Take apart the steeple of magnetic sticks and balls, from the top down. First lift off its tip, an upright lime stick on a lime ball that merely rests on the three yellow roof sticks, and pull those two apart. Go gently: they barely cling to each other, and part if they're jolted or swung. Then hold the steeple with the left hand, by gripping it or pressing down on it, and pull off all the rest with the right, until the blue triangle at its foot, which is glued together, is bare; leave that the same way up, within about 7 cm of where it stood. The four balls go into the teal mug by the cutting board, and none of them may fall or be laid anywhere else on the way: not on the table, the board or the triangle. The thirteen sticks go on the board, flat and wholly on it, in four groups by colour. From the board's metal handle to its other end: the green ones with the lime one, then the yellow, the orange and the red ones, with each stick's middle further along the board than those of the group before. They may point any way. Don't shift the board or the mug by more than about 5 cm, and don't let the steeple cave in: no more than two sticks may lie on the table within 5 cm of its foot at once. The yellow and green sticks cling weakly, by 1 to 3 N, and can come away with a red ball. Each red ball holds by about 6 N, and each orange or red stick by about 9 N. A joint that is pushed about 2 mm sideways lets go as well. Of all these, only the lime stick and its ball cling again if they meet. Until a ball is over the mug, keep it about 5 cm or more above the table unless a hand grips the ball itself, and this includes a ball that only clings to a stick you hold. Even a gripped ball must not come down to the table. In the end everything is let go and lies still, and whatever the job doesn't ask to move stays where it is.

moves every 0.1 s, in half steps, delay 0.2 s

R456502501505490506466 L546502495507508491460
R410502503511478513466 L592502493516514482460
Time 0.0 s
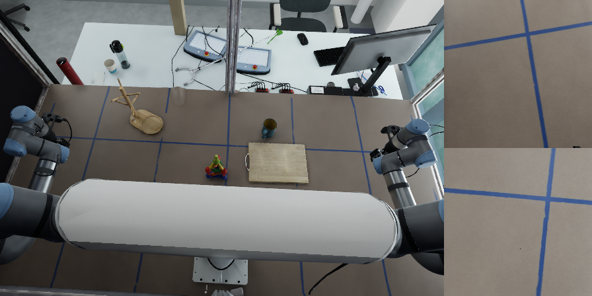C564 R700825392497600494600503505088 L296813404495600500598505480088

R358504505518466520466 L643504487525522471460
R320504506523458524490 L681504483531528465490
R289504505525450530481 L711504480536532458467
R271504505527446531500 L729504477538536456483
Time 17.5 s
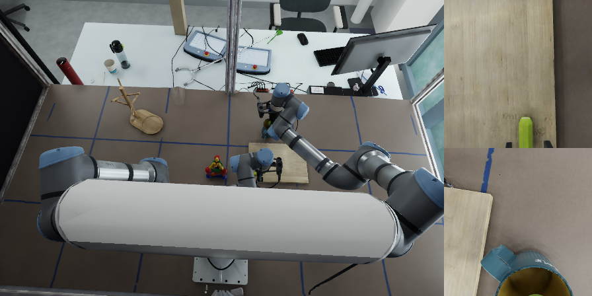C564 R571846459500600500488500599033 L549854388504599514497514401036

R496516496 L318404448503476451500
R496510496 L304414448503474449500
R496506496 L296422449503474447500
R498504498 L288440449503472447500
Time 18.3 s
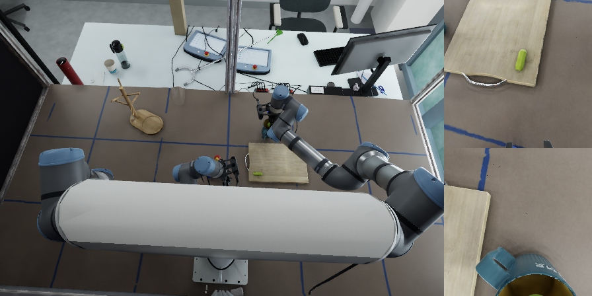C564 R571850459500600500488500599033 L507835377538590521522513403036

L311546499504472443500
L352582527502472445500
L386612550503474447500
L432618559502480458500
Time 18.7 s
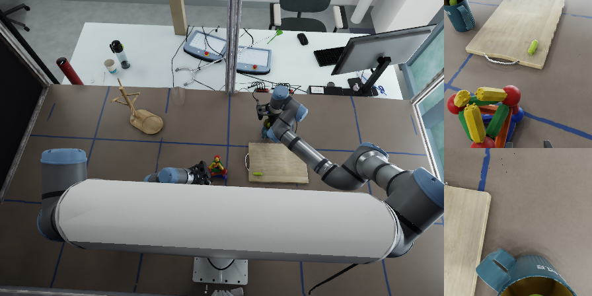C564 R571850459500600500488500599033 L483837374555579528535508407036

L468614562503484468500
L491590551502490480500
L504566540501494488500
L507540527501496494500
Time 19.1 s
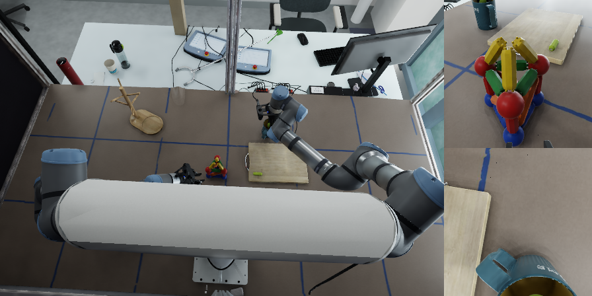C564 R571850459500600500488500599033 L474850380566567534544502410036

L504524518
L501512510
L499506506
L498502504
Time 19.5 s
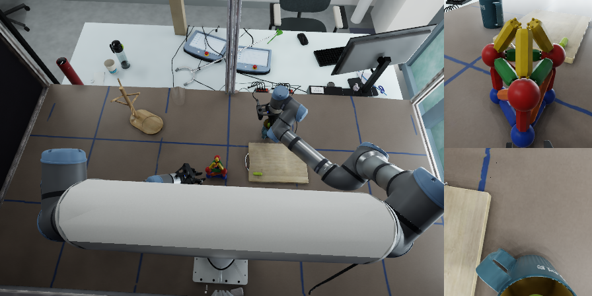C564 R571850459500600500488500599033 L474856383568564535546500411036

L498502504
hold
hold
hold
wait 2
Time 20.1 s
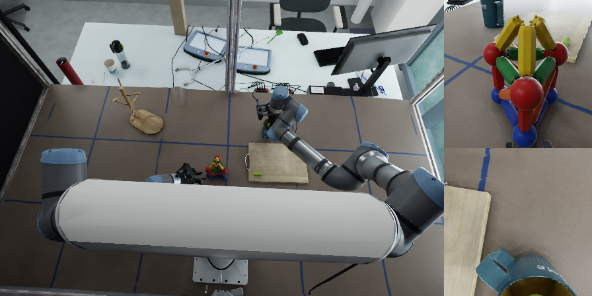C564 R571850459500600500488500599033 L474857384568564536546500411036

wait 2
R500498500500500500514 L519518508498500500516
R500498500500500500506 L536536518500500500516
R500498500500500500506 L547544523500500500516
R500498500500500502506 L551548525500500500516
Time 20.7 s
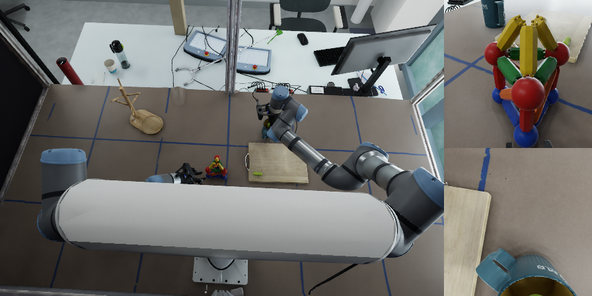C564 R571850459500600500488500599033 L475858385568564536546500411036

R500476500 L545542524
R500452500 L538536520
R502442500 L530526515
R502438500 L521520510
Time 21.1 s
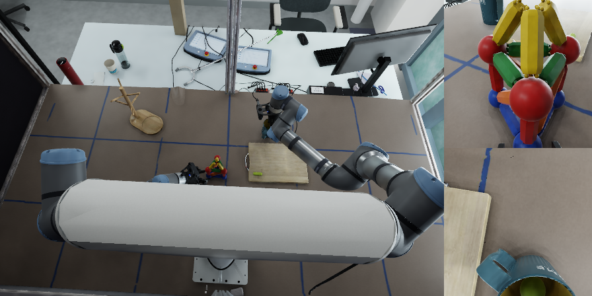C564 R571849459500600500488500599039 L480863387568564536546500411052

R502452500 L515512507
R502464498 L508508503
R502478498 L504504502
R502488498
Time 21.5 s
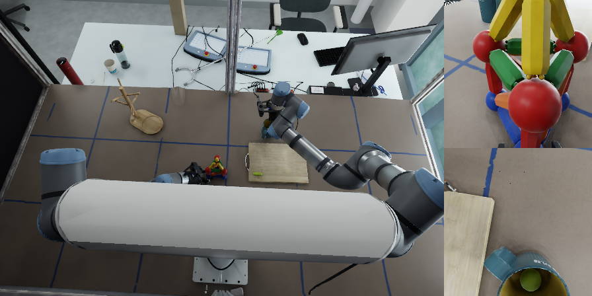C564 R571842459499600500488500599039 L483866389568564536546500411052

R502496500
hold
hold
hold
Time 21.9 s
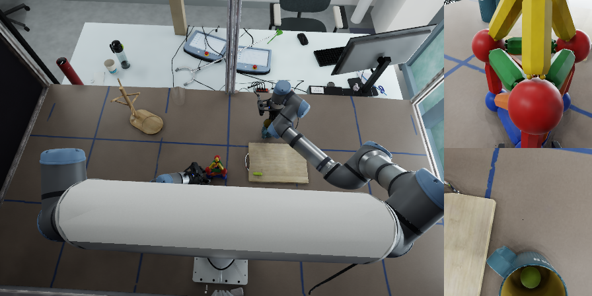C564 R571840459499600500488500599039 L484866389568564536546500411052

R470496467501510506500 L500500500500502500460
R441490436503518512500 L500500500500502500460
R405484399504528520500 L500500500500500500460
R376480370507534525500
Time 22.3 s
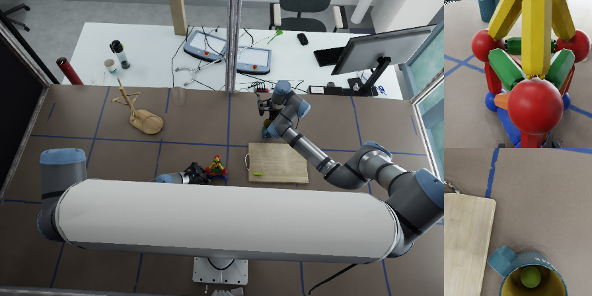C564 R570840458499600500489500599039 L484866389568564536546500411052

R358474350507540529500 L500500500500500500464
R344472335507544533500 L500500500500500500466
R338468328508546535500 L500500500500500500466
R333468324508548535500 L500500500500500500466
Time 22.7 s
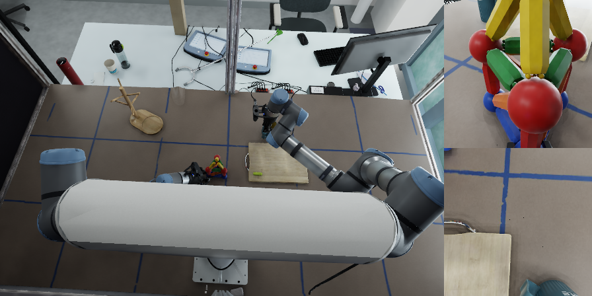C564 R557837445490599504503497600039 L484866389568564535546500411034

R333466320508548537500 L500502500
R331466320508550537500 L500504500
R331464320508550537500 L502504500
R331464320508550537500 L502504500
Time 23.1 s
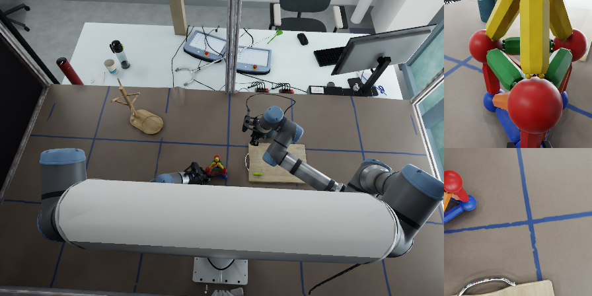C564 R538834425477597511523495597039 L484866389568564535546500411034

R340464329508546535500 L500504500
R349466339507544533500 L500504498
R373472364507536529500 L498504498
R396476386504530524500 L498504498
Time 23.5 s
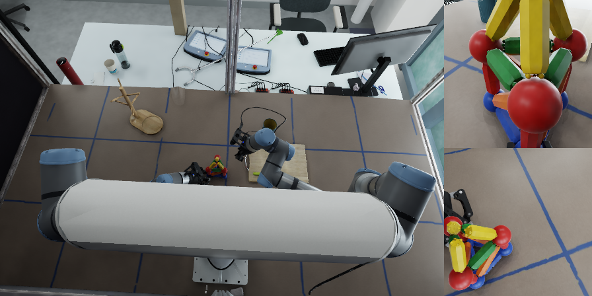C564 R518830404466592520543496590039 L484866389568564536546500411034

R425482419504522518500 L498504498
R448488443501516512500 L498504498
R468492465501510508500 L498504498
R480496478501506506500 L498504498
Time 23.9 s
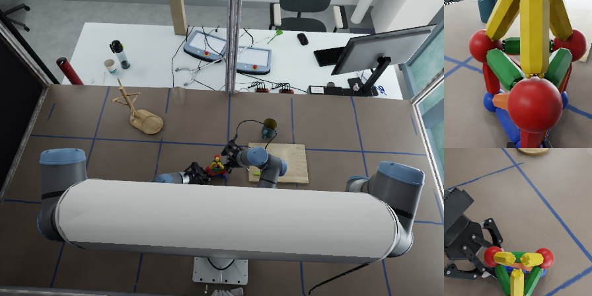C564 R504827389460587528555499583039 L484866389568564536546500411034

R487498487 L498504498
R491498491 L498504498
R495500494 L498504498
R495500494 L498504498
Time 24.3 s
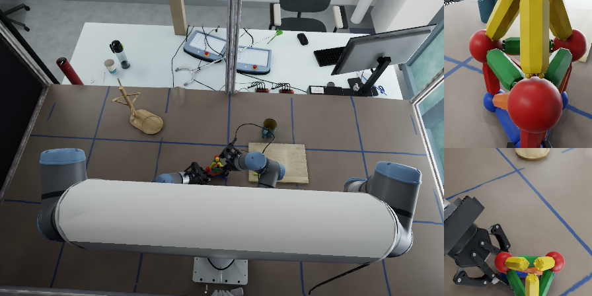C564 R502826387459587529558500582039 L484866389568564536546500411034

R498500496 L498504498
L498504498
L498504498
L498504498
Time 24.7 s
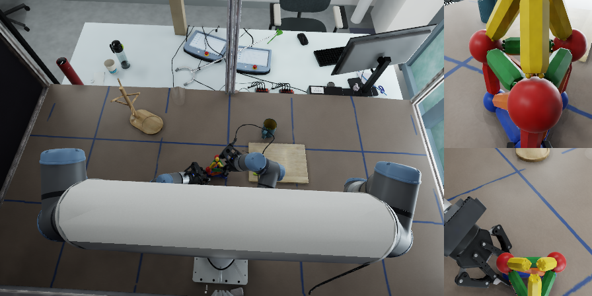C564 R502826387459586529558500582039 L484866389568564536546500411034

L498504498
L498504498
L498504498
R491520509 L498504498
R482542518 L498504498
R478554522 L498504498
R476556525 L498504498
R478550520 L498504498
R482542516 L498504498
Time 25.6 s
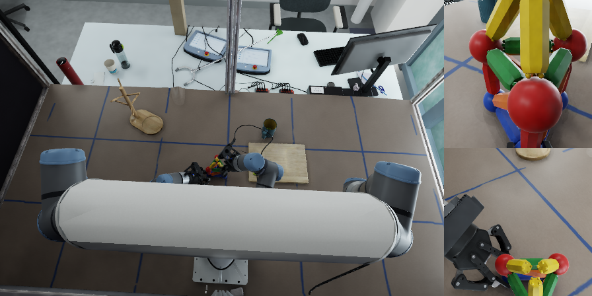C564 R500830388459586529558500582039 L484866389568564536546500411034

R485532512 L498504498
R489524507 L498504498
R490516505 L498504498
R494510503 L498504498
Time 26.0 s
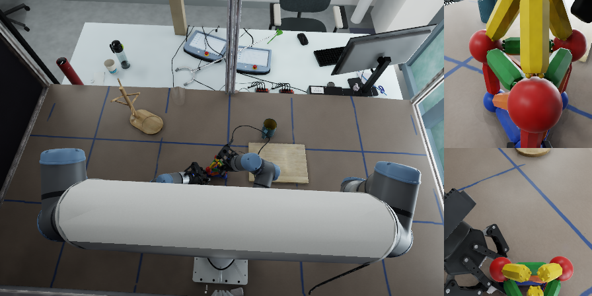C564 R498835390459586529558500582039 L484866389568564536546500411034

R496506502 L498504498
R498504502 L498504498
L498504498
L498504498
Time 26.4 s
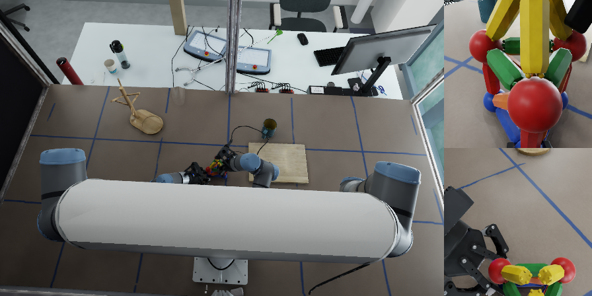C564 R497836391459586529558500582039 L484866389568564536546500411034

L498504498
L498504498
L498504498
L498504498
L498504498
L498504498
L498504498
R500498500500500498461 L498504498
R500498500500500498461 L498504498
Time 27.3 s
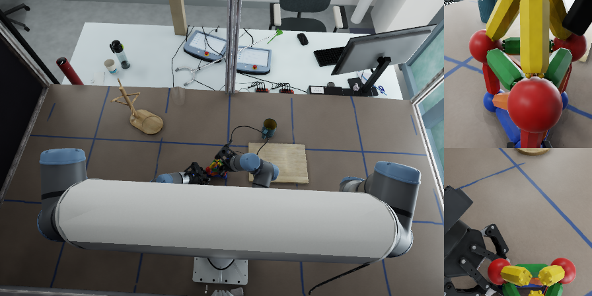C564 R497837391459586529558500582039 L484866389568564536546500411034

R500498500500500498461 L498504498
L498504498
R498498500500500500476 L498504498
R498498500500500500484 L498504498
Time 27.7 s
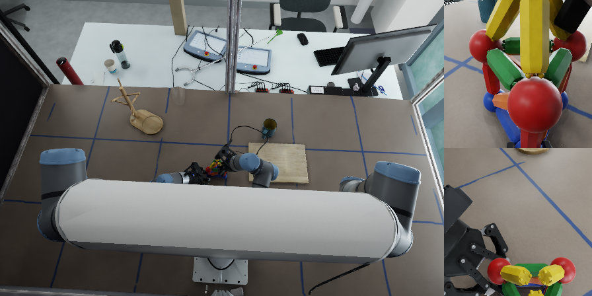C564 R497837391459587529558500582020 L484866389568564536546500411034

R500500500500500502484 L498504498
R500500500500500502484 L498504498
L498504498
L498504498
L498504498
L498504498
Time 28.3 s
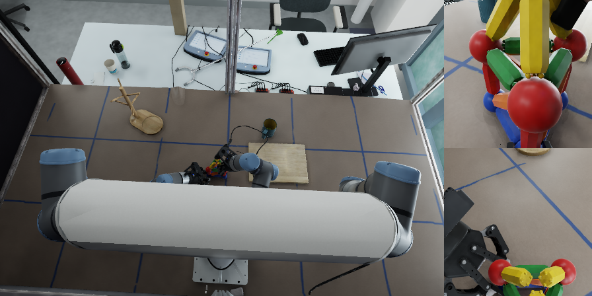C564 R497836391459586529558500582016 L484866389568564536546500411034

L498504498
L498504498
L498504498
L498504498
R500484500 L498504498
R500468500 L498504498
R510454501497494490490 L498504498
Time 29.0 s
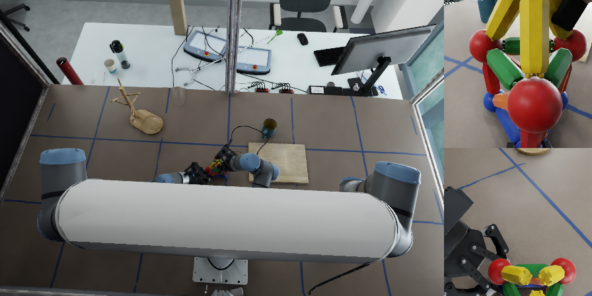C564 R497836391459586529558500582016 L484866389568564536546500411034

R518440502494490484490 L498504498
R555458502491480469490 L498504498
R589476505485474455490 L498504498
R633508506482466444490 L498504498
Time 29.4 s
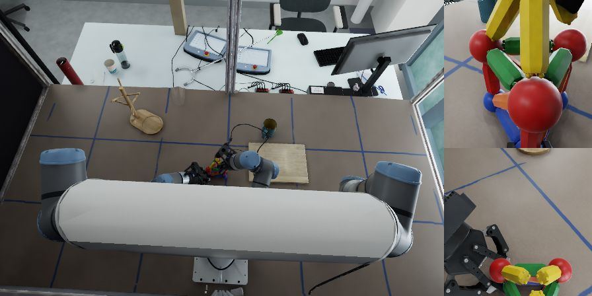C564 R499832391462589526556499583016 L484866389568564536546500411034

R666536507479462436490 L498504498
R690554509477460430490 L498504498
R704566509475458428490 L498504498
R714574508474458426490 L498504498
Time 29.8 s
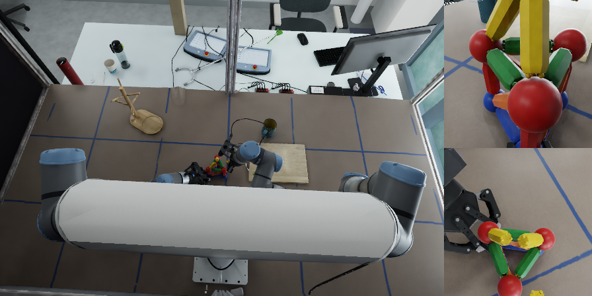C564 R515834392482597516542493590016 L484866389568564536546500411034

R716576510472458426490 L498504498
R714576508472458426490 L498504498
R708574509475460428490 L498504498
R682574508478464438490 L498504498
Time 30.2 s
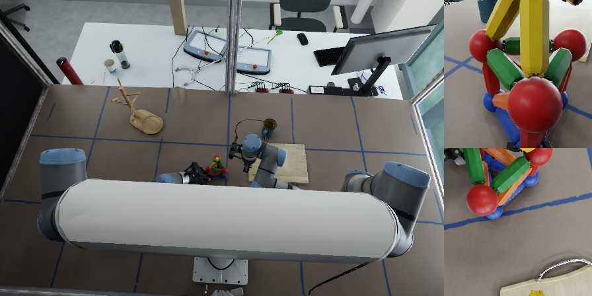C564 R537842393507600506526493596016 L484866389568564536546500411034

R654576508481470448490 L498504498
R611574507486478461490 L498504498
R577574504491484473490 L498504498
R546566501494490484490 L498504498
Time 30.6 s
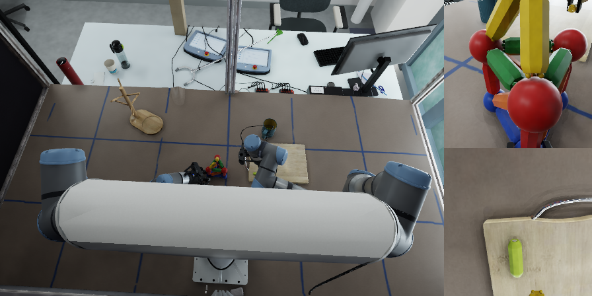C564 R560851393533594499510497599016 L484866389568564536546500411034

R524560498497494490490 L498504498
R512544499 L498504498
R506534499 L498504498
R502522498 L498504498
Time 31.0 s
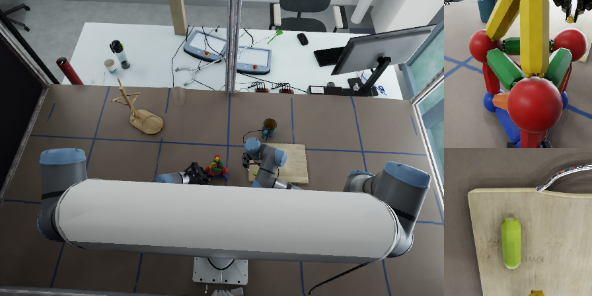C564 R567859394541591498505500600016 L484866389568564536546500411034

R500514498 L498504498
R500508498 L498504498
R500504498 L498504498
L498504498
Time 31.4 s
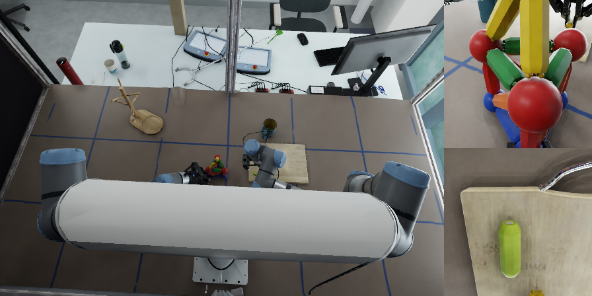C564 R568862394542591498504500600016 L484866389568564536546500411034

L498504498
L498504498
L498504498
L498504498
L498504498
L498504498
L498504498
L498504498
R498498500500500502519 L498504498
R498498500500500502519 L498504498
R498498500500500500519 L498504498
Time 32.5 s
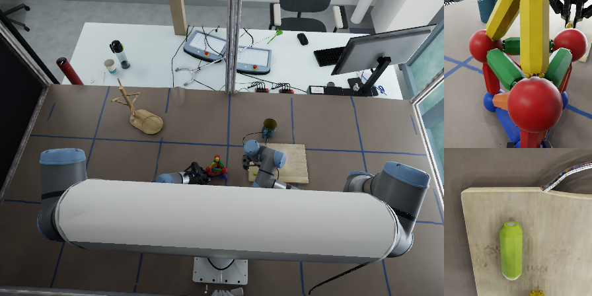C564 R568863394542591498504500600016 L484866389568564536546500411034

R500500500500500500519 L498504498
R500500502500500500511 L498504498
L498504498
L498504498
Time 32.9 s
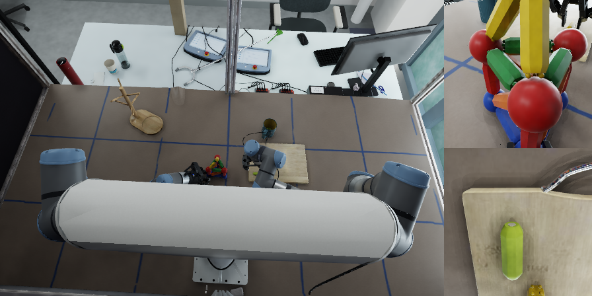C564 R567863394541591498504500600035 L484866389568564536546500411034

L498504498
L498504498
L498504498
L498504498
L498504498
R486466499500498502500 L498504498
R472432497498494502500 L498504498
R433406495499488506500 L498504498
R401390494497482508500 L498504498
R364384492497474512500 L498504498
R338380490497470514500 L498504498
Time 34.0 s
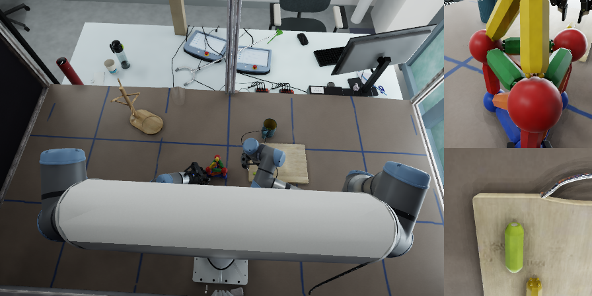C564 R564857394541591499502500600035 L484866389568564536546500411034

R320380486496466517500 L498504498
R308380486496464519500 L498504498
R301380484496462519500 L498504498
R297382485496462519500 L498504498
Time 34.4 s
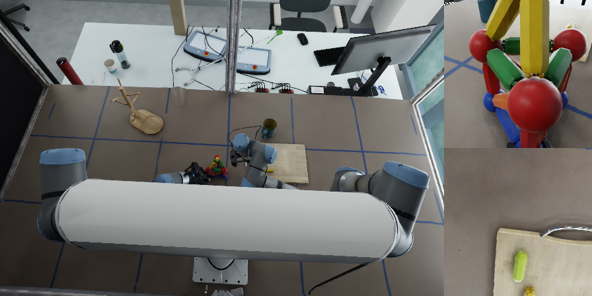C564 R546842393535594502490501600035 L484866389568564536546500411034

R293394483496460519500 L498504498
R289406483496460519500 L498504498
R291432483496462519500 L498504498
R293452483496464517500 L498504498
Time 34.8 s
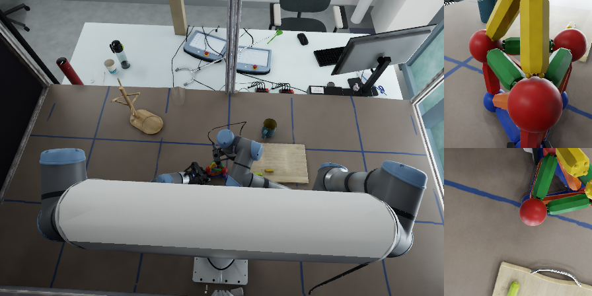C564 R522829392527596505475502597035 L484866389568564536546500411034

R322484486497468514500 L498504498
R350510489497474512500 L498504498
R397538492499482508500 L498504498
R433560497499488506500 L498504498
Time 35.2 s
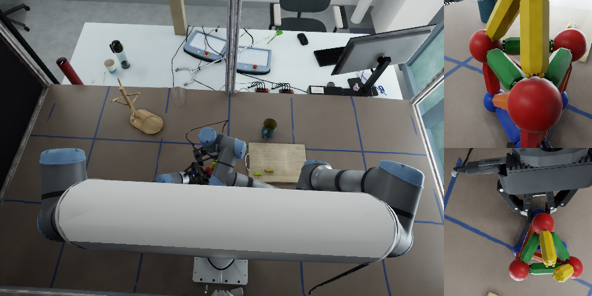C564 R498822391519598507460501592035 L484866389568564536546500411034

R464568498498492504500 L498504498
R484572500 L498504498
R496564498 L498504498
R504560500 L498504498
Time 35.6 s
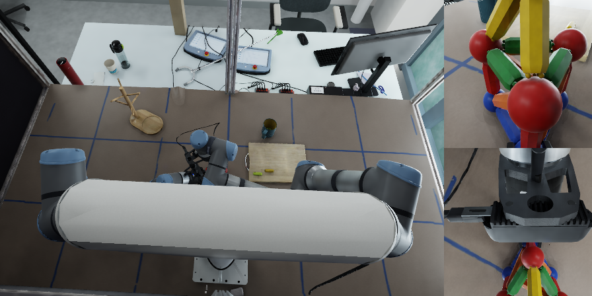C564 R488828391516598508455500589035 L484866389568564536546500411034

R506546497 L498504498
R504536498 L498504498
R504524496 L498504498
R502516496 L498504498
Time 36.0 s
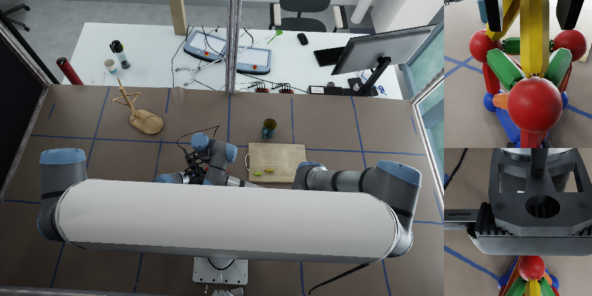C564 R488834391515599508454500589035 L484866389568564536546500411034

R502510496 L498504498
R502508496 L498504498
R502506496 L498504498
R502506496 L498504498
